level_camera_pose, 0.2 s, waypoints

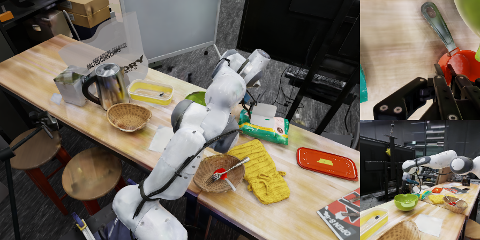R 238 838 912, -33 94 10, -77 -33 55, 11. Camera 860, 0 73 69, 100 0 0
R559709478467594510423467555011

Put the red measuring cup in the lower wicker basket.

R560708476468594510423468555000
